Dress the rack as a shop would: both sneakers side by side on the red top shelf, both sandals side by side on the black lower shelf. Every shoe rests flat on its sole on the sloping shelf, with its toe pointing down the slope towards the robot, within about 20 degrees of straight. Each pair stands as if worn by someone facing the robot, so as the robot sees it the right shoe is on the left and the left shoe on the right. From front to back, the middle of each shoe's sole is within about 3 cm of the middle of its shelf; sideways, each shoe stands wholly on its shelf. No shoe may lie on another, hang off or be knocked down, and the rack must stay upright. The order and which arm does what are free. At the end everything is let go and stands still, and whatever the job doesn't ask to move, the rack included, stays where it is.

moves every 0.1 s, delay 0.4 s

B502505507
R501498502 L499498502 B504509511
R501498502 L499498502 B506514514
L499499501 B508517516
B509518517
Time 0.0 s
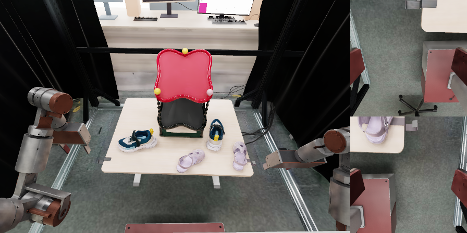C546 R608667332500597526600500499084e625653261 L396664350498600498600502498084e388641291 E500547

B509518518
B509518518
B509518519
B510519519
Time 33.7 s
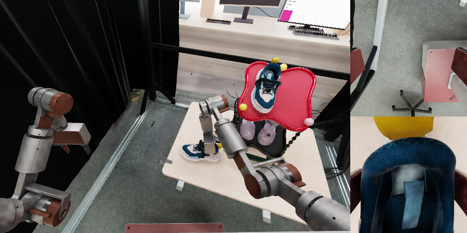C546 R550693375525597499494501400076e566625302 L394661350498600498600502500084e388638291 E500547

hold
hold
hold
R500492500
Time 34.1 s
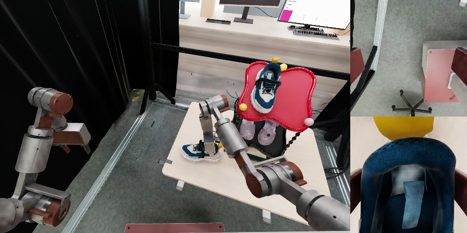C546 R550693375525597499494500400076e567625303 L394661350498600498600502500084e388638291 E500547

R500485501
R500468502501496501490
R500453503502493501490
R500443505504488502490
R500436507506482503490e517500509
R501435508507479502490e521498512
R503436508508477501490
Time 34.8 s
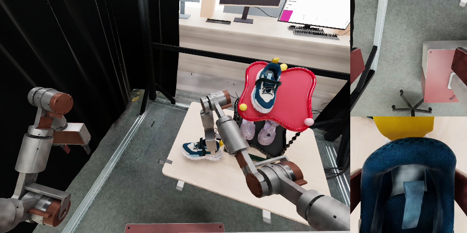C546 R550684374525597500498500400076e567625303 L394661350498600498600502500084e388638291 E500547

R503437509509476500490
R503438509509475498490
R504437509510474496490
R505437509511474496490
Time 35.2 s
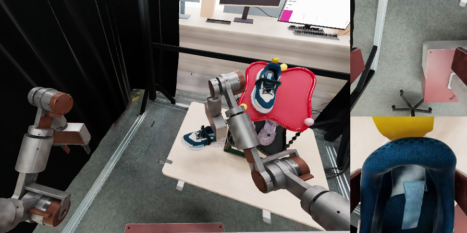C546 R550658377519597514525509404076e572624307 L394661350498600498600502500084e388638291 E500547

R509438508511475494490
R512438507511476492490
R519440505510477490490
R526442504510477489490e520479516
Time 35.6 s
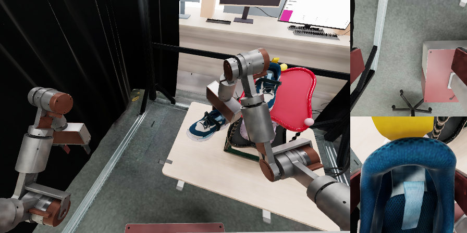C546 R552631381513593534560520423076e579618314 L394661350498600498600502500084e388638291 E500547

R535445501510480488490e522481513
R540449497509484487490
R548455496507488488490
R553459495505491489490
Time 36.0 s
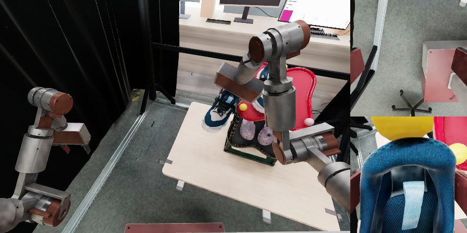C546 R558606384508585551586520453076e589609322 L394661350498600498600502500084e388638291 E500547

R559468496504495491490e515492502
R561477497503499494490
R565487501501502496490
R566495504500504497490
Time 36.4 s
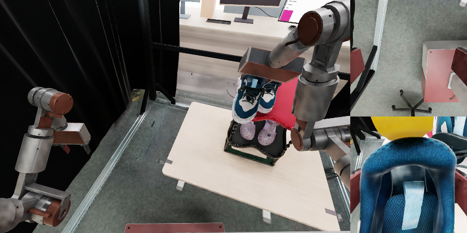C546 R577585384509577563597507477076e601601327 L394661350498600498600502500084e388638291 E500547

R563509512498505497490
R558521519498506498490e522516487
R542528521498506500490e507521487
R528530521498506501490
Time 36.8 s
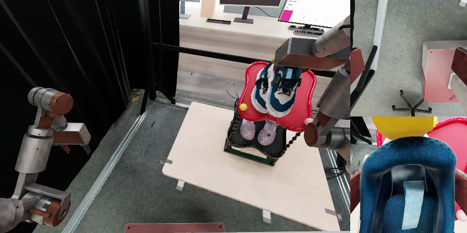C546 R602576384515573566598500478076e611599327 L394661350498600498600502500084e388638291 E500547

R516522516499504501490
R508514510
R503507504
hold
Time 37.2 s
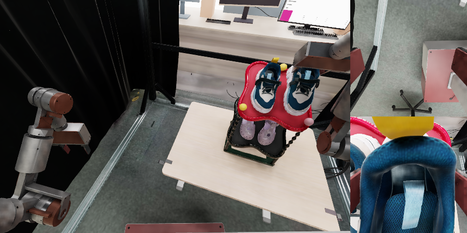C546 R624585392522575563595498470076e620604323 L394661350498600498600502500084e388638291 E500547

hold
hold
R500502502498501500490
R501504504496501500490
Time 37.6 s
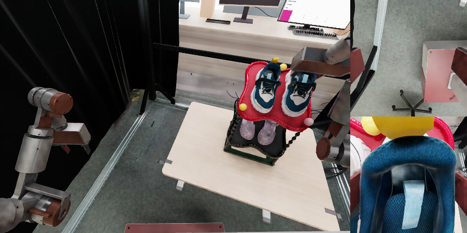C546 R627590396523576561594498467076e621608321 L394661350498600498600502500084e388638291 E500547

R502507507
R503511508
R502510505
R501507503e492506498
